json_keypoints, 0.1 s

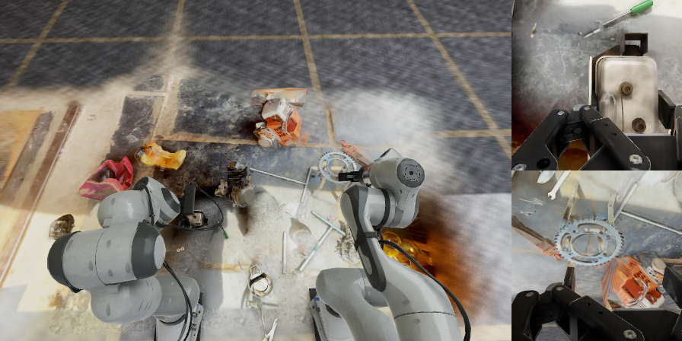R 353 -357 408, 50 1 -86, 0 100 1, 88. L 344 267 99, 0 -36 -93, -100 -1 0, 59. Camera -160 22 1253, 55 -3 -84, -4 -100 1
{"right": {"points": [292.5, -358.3, 511.5, 352.6, -411.2, 407.2, 353.1, -303.6, 408.4]}, "left": {"points": [343.1, 310.1, 211.1, 304.1, 266.8, 99.0, 383.2, 268.0, 98.9]}}

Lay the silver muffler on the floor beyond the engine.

{"left": {"points": [399.1, 317.9, 236.4, 378.9, 275.1, 124.4, 418.3, 275.7, 124.0]}}
